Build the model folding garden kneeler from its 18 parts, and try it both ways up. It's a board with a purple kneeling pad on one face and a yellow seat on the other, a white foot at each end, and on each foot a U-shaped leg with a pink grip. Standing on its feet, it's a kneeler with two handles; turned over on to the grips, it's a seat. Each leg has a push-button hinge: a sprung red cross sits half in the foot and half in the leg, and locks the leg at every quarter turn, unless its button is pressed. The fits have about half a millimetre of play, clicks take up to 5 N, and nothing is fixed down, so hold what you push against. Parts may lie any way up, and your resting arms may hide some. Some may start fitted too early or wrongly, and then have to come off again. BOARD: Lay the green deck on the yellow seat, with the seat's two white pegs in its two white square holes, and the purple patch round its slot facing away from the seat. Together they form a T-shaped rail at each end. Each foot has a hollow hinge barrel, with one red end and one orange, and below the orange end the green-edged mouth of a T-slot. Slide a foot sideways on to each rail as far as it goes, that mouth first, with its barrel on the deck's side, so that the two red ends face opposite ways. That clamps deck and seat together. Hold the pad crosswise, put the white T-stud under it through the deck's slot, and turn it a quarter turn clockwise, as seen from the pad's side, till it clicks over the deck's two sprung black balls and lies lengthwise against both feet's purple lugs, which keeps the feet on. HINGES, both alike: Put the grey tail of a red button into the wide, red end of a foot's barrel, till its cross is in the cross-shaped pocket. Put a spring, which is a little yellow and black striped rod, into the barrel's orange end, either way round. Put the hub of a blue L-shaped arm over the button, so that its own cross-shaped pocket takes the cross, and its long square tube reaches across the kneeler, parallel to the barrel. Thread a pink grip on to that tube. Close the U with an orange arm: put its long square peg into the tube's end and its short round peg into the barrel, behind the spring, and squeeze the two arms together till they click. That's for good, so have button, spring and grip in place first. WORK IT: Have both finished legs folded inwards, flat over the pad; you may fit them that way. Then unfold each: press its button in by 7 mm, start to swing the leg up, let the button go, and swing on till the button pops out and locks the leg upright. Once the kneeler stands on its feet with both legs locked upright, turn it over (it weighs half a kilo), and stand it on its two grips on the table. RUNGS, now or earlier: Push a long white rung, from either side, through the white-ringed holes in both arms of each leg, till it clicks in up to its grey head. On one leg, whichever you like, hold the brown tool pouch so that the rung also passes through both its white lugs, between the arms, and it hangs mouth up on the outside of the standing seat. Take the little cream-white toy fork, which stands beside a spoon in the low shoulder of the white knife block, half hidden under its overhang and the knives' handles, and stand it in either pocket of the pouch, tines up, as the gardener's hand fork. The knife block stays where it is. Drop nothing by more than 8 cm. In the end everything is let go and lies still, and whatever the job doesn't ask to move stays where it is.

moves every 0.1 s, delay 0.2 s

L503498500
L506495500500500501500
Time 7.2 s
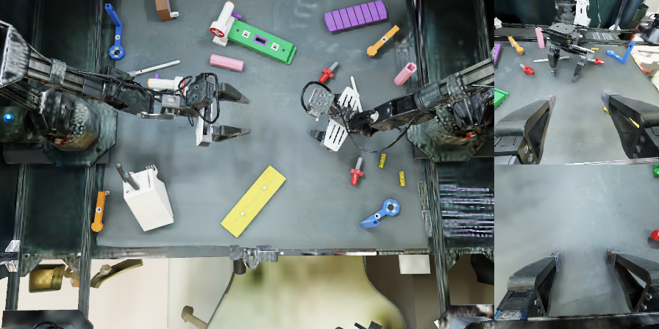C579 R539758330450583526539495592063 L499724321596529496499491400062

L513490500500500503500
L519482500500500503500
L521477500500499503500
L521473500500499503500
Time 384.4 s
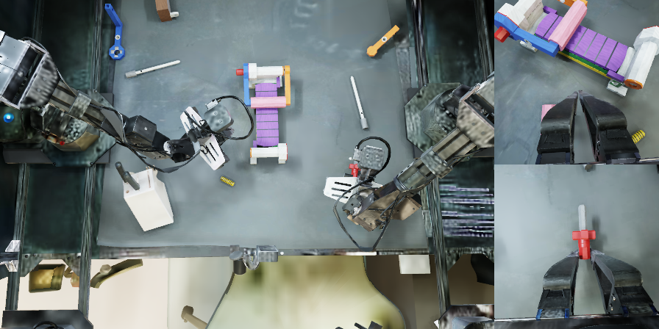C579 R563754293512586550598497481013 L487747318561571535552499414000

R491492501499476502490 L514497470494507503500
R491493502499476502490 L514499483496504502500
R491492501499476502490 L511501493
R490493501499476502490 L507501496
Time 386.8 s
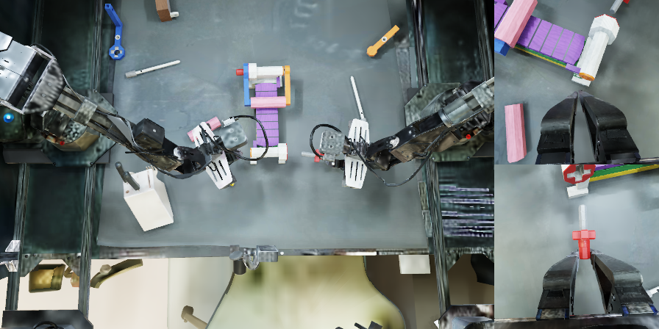C579 R545748303451587509512497599013 L493746305559577522542493409000

R489495501498494502490
R490495500498495502490
R490494498498497502490
R490494498
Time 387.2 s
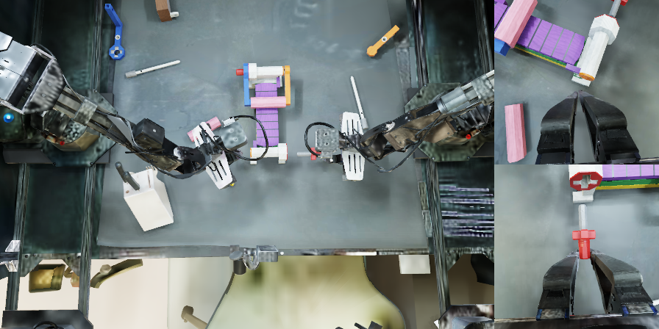C579 R543748305450587502499497600013 L493746305559577522542493409000

R489495498
R487494498
R487494499
R489494497
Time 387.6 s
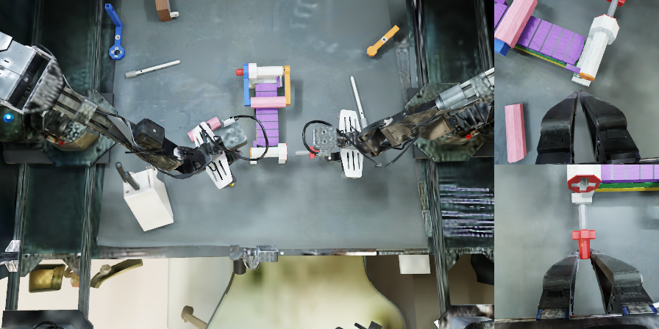C579 R542748306451587501497498600013 L493746305560577522542493409000

R490494496
R491494495
R491494495
R491494495
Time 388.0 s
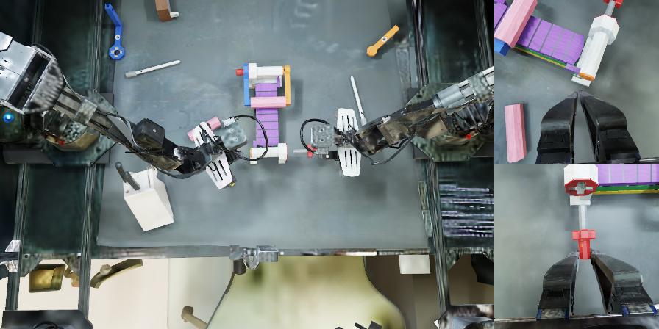C579 R541748306451587501497498600013 L493746305560577522542493409000

R492494495
R494495496
R497497497
R498498499
hold
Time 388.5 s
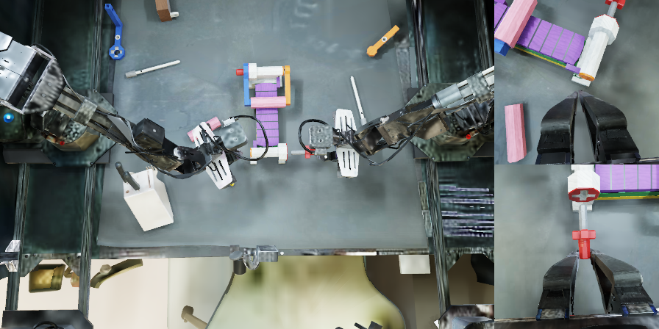C579 R539747305449586499497499600013 L493746305560577522542493409000

hold
L501499500
L503499500
R500500500 L506499501
R499500501 L508498500
R499500501501500500490 L508499500500500500500
